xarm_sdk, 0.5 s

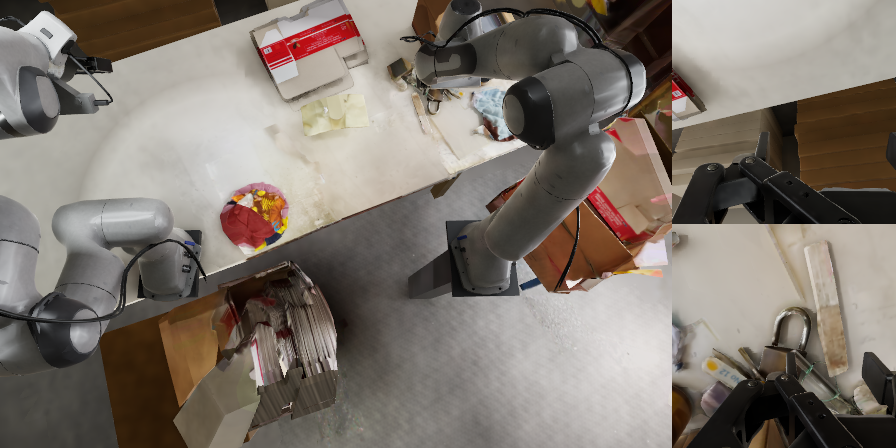R 478 -345 108, -3 -1 -100, -3 100 -1, 54. L 350 537 418, 50 1 -86, -2 100 -1, 88. Camera -247 -8 1247, 25 -2 -97, -2 -100 1
right.set_servo_cartesian([478.2, -345.3, 108.0, -179.4, -1.5, -178.5])
right.set_gripper_position(526)
left.set_servo_cartesian([350.3, 536.6, 418.1, -179.6, 30.3, -178.7])
left.set_gripper_position(850)

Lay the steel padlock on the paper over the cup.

right.set_servo_cartesian([481.6, -377.6, 58.6, -179.6, 0.0, -190.7])
right.set_gripper_position(522)
